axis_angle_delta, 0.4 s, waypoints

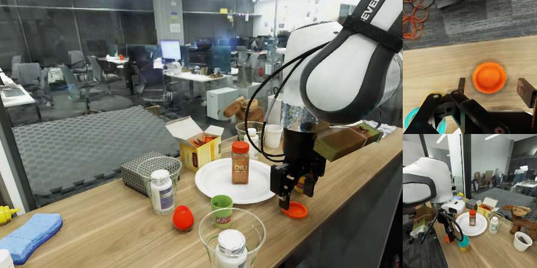R 462 -31 31, -2 0 -100, 27 96 -1, 69. Camera 298 433 368, 64 -68 -37, -74 -67 -4

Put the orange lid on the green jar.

position: 0.1 0.1 -2.1; rotation: 0.02 -0.92 -0.39 1.2; gripper: 6.9
